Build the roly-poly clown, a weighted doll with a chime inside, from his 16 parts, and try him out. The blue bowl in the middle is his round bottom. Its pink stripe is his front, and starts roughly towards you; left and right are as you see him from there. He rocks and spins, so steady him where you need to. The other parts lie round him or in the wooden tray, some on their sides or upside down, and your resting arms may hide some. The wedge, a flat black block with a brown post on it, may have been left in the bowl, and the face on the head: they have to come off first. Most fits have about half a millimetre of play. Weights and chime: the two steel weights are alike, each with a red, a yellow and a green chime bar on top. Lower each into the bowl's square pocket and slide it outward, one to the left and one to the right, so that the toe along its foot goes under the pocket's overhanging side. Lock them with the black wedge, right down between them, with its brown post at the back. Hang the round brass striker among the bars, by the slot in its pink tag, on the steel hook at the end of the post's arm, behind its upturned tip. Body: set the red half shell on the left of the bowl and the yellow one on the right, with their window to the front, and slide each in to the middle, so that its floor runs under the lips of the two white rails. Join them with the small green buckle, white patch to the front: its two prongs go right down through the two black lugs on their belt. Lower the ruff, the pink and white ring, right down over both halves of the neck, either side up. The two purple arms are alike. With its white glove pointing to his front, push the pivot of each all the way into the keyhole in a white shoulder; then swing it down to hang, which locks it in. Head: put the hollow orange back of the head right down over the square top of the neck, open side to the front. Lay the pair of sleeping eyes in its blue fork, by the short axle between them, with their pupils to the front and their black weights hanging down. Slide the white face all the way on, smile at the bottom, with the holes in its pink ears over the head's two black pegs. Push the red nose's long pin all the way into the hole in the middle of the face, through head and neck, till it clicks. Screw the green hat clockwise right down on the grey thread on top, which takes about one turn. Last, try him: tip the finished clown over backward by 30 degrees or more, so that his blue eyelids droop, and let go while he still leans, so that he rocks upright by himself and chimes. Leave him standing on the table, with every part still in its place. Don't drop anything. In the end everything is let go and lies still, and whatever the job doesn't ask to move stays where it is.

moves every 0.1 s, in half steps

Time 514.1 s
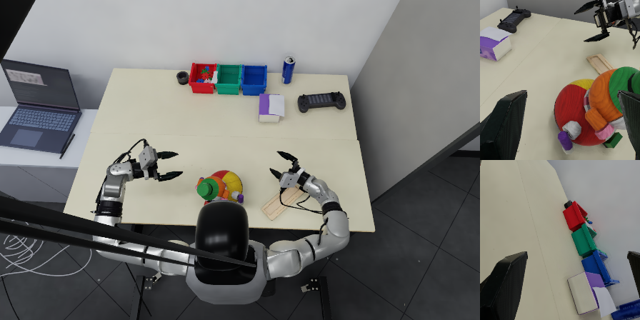C562 R524726369424509564533420550070e564709299 L447700354591527532533501406064e406694293

R505506482
R507506484
R509508481
R509508481
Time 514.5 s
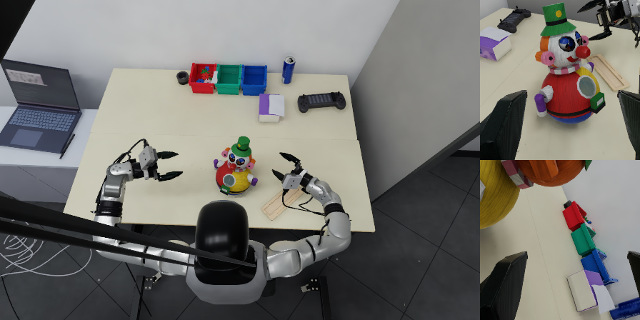C562 R526726367424508564533420550070e564708298 L447700354591527532533501406064e406694293

R509508481
R505506484
R501508486
R497508488
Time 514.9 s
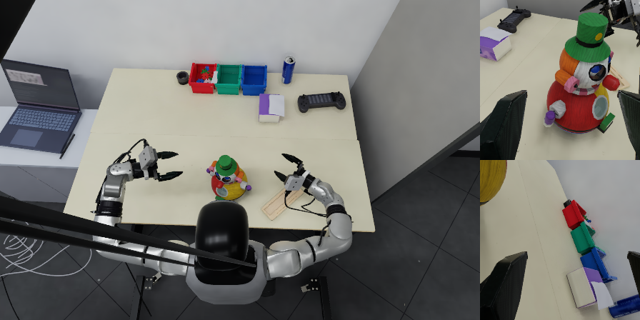C562 R528726366424508564533420550070e565708297 L447700354591527532533501406064e406694293

R495508490
R495508490
R495508490
R496508492
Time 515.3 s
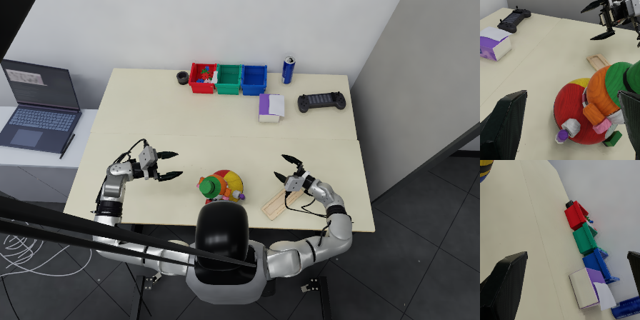C562 R527726365423509563533421551070e565708297 L447700354591527532533501406064e406694293

R498504496
R498502498
hold
hold
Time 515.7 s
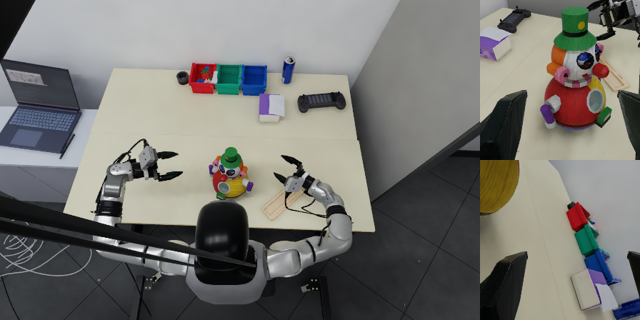C562 R527727365422509562532421552070e565708297 L447700354591527532533501406064e406694293

hold
hold
hold
hold
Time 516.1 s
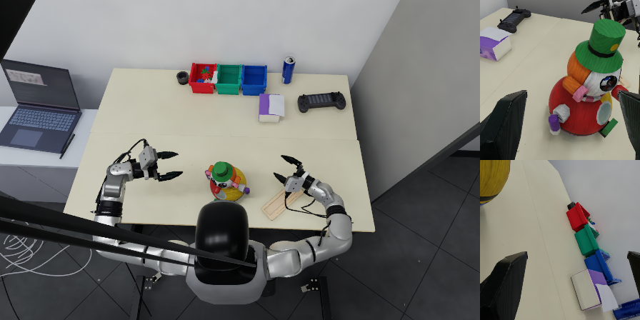C562 R527727365422509562532421552070e565708297 L447700354591527532533501406064e406694293

hold
hold
hold
hold
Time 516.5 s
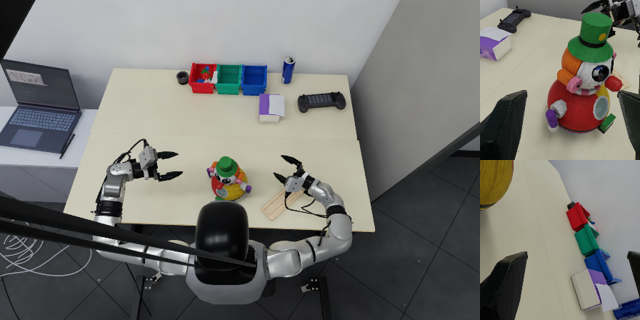C562 R527727365422509562532421552070e565708297 L447700354591527532533501406064e406694293

hold
hold
hold
hold
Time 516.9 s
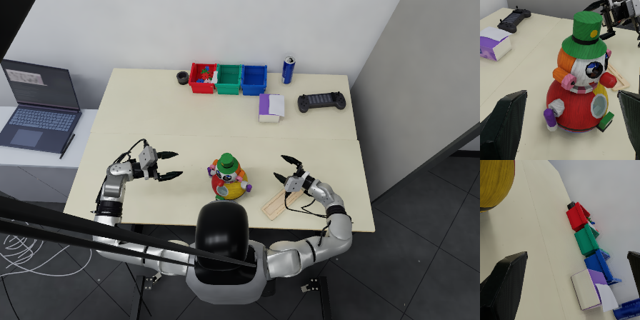C562 R527727365422509562532421552070e565708297 L447700354591527532533501406064e406694293

hold
hold
hold
hold
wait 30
done
